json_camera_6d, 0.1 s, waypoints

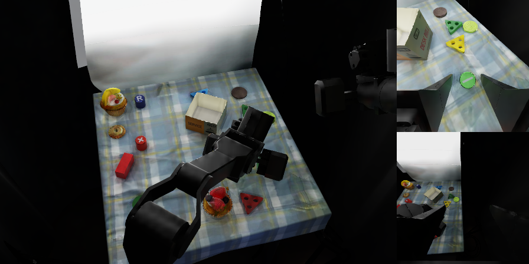R 282 -84 741, -16 -20 97, 98 -16 13, 86. L 119 60 953, 20 4 98, 94 27 -21, 54. Camera 814, 1 -61 -79
{"right": {"position": [0.282, -0.084, 0.741], "rotation": [-0.133, -0.966, -0.222, 0.978, -0.164, 0.127], "gripper": 0.086}, "left": {"position": [0.119, 0.060, 0.953], "rotation": [0.269, -0.963, -0.014, 0.941, 0.266, -0.208], "gripper": 0.054}}

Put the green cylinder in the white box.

{"right": {"position": [0.282, -0.084, 0.741], "rotation": [-0.134, -0.966, -0.222, 0.978, -0.164, 0.127], "gripper": 0.086}, "left": {"position": [0.119, 0.064, 0.959], "rotation": [0.268, -0.963, -0.017, 0.941, 0.266, -0.208], "gripper": 0.000}}
